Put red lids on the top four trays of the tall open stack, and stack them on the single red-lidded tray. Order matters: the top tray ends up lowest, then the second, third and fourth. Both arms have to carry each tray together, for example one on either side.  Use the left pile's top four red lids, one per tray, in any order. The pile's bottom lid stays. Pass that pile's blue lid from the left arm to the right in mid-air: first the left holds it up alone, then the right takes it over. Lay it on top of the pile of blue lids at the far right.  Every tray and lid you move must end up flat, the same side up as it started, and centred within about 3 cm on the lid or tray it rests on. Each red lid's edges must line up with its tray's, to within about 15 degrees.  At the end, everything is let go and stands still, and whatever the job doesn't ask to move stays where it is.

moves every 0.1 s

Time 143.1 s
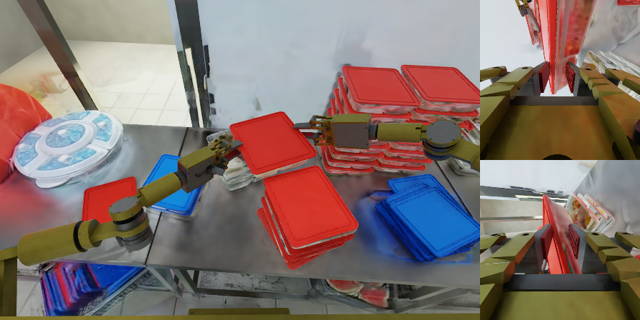C550 R547623388422541548535591480025e662586285 L499626371567522571484598485026e371623281 E500549

R534503458499496500500 L532499460499506499500e526527475
R532504456499496500507 L529500458498504499500
R530502456499497500500 L528500457499504499500
R528502456499497500500 L527499456500504499500
R526503456500497500500 L525501457499502499507e540528444
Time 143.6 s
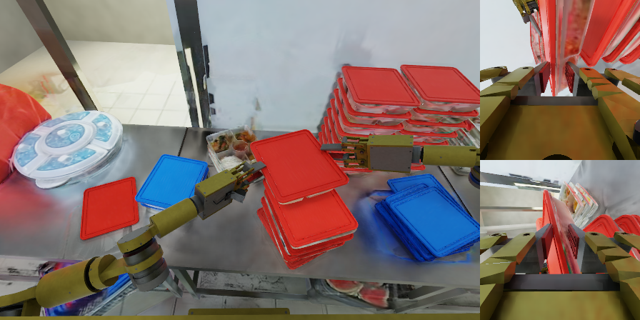C550 R562624364419540542536592483024e675583263 L515626349573522565483598487025e385636264 E500549

R524505459499497499500 L523502460499502499500e539523443
R522502465 L519501464
R516506472500498500500 L515504472499501499500
R511512477 L512509478
R508517487499500500507 L507516487499501500500
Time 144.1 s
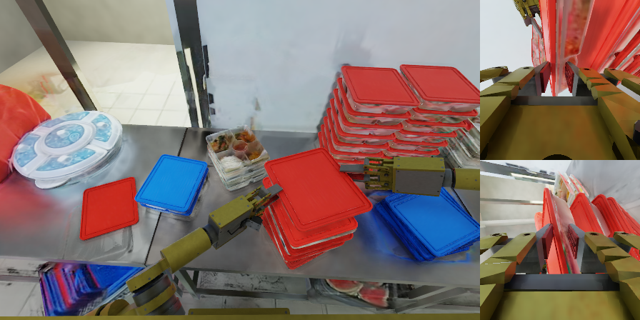C550 R571627348417541539537591484023e679581247 L524629333575521563484598486024e399643241 E500549

R504521492 L504520493
R501516497 L501517497e506501478
R500512499 L500513499500500500507e508500479
R500507500 L500509500
R499505499 L500506500
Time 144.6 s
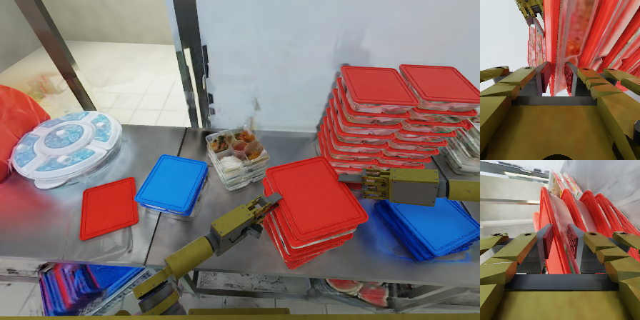C550 R572635347417541538537591483022e678585245 L524635332575521563484598487022e401643234 E500549

R499502499
hold
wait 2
R505500502500499500514 L494499498500500500514
R511499503500499500511 L488498496500500500511
R520498505500500500508 L481499495500500500508
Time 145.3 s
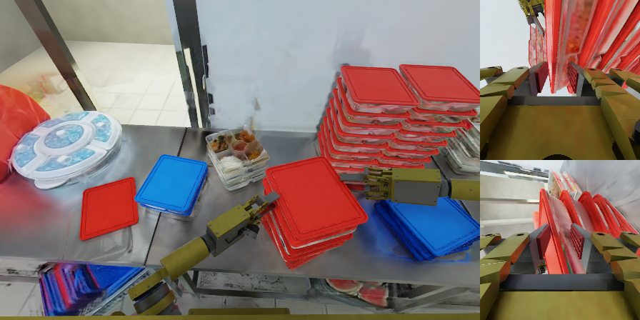C550 R575635347417541537537591483032e678586245 L521635331575520563484598487032e398643232 E500549

R526498507 L475499494
R529496508 L480502500502500498500
R530494508 L486504506504500496500e491498481
R529492506 L493506507503500496500e500498483
R528491505 L497505509502499496500
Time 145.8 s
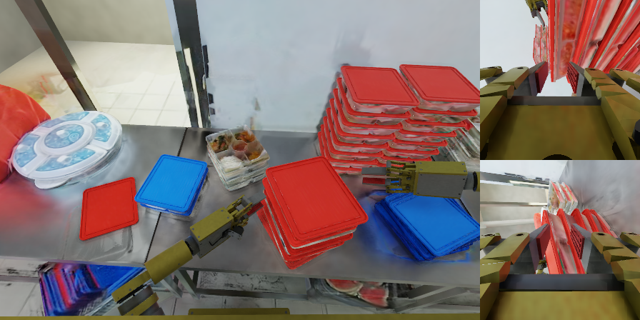C550 R589632350416540537537591483032e678584244 L513635332576513563490599491032e391643227 E500549

R520493504e503489500 L499503505
R512495502e503490501
R506499500
hold
hold
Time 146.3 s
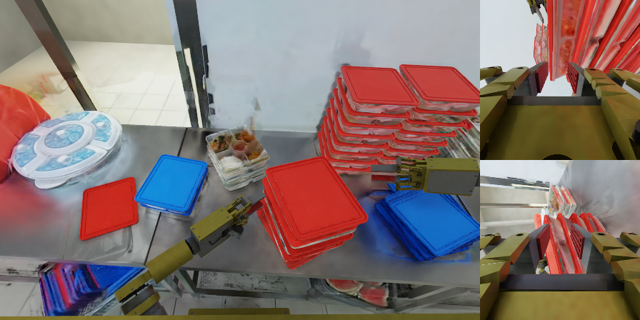C550 R595631351417541537537591483032e679581244 L513636333576512564491599492032e392643225 E500549

hold
hold
hold
hold
hold
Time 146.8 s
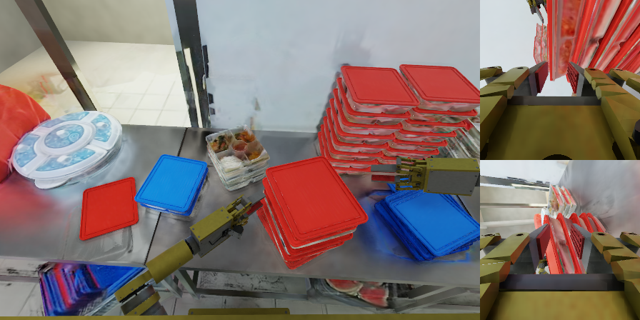C550 R595631351417541538537591483032e679581244 L513636333576512564491599492032e392643225 E500549

hold
hold
hold
hold
hold
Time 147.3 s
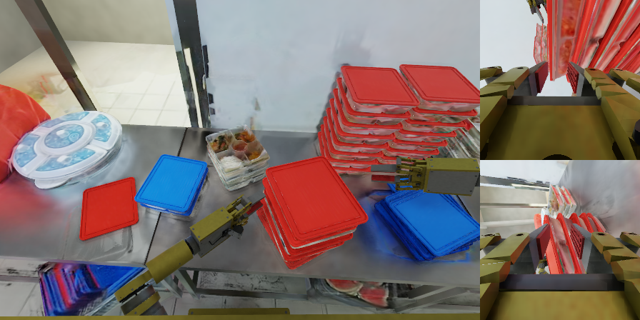C550 R595631351417541538537591483032e679581244 L513636333576512564491599492032e392643225 E500549

done
